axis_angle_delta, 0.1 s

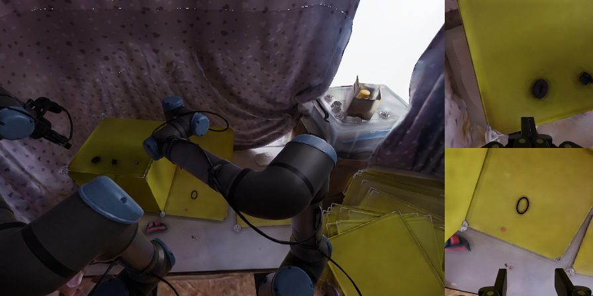R 493 72 329, -15 -5 -99, 25 -97 1, 51. L 486 504 498, 23 -10 -97, -42 -91 0, 0. Camera -75 -62 1094, 65 -3 -76, -6 -100 -1

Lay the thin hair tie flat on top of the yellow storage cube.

right position: 0.0 -0.1 0.0; rotation: 0.46 -0.66 -0.60 0.2; gripper: 5.1
left position: 0.0 0.0 0.0
